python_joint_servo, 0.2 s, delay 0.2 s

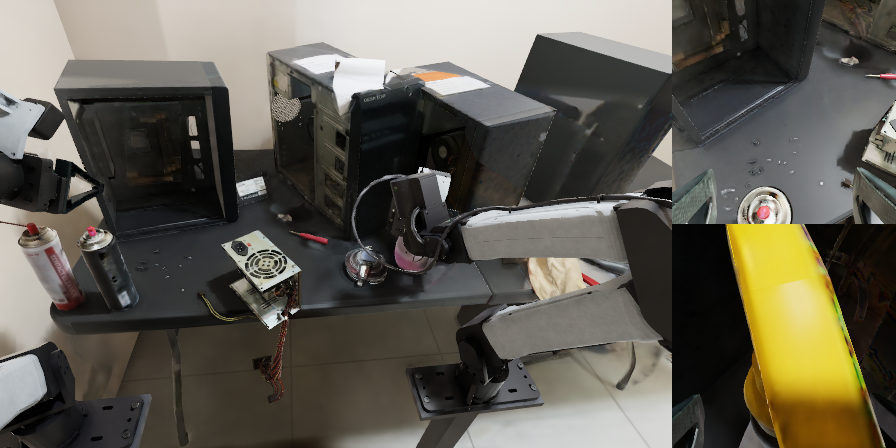R joints 27 61 22 5 46 26, 302 -291 145, 84 -38 -39, -41 -91 1, 79. L joints 22 43 56 -56 37 29, 228 292 278, 76 -34 -55, -40 -92 1, 68. Camera -244 -3 566, 77 -15 -62, -14 -99 7
right.servo_j([0.475, 1.064, 0.378, 0.087, 0.810, 0.452])
right.gripper.move(0.079)
left.servo_j([0.379, 0.755, 0.970, -0.973, 0.640, 0.503])
left.gripper.move(0.068)

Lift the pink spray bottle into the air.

right.servo_j([0.473, 1.067, 0.374, 0.097, 0.813, 0.443])
right.gripper.move(0.076)
left.servo_j([0.378, 0.755, 0.970, -0.973, 0.640, 0.502])
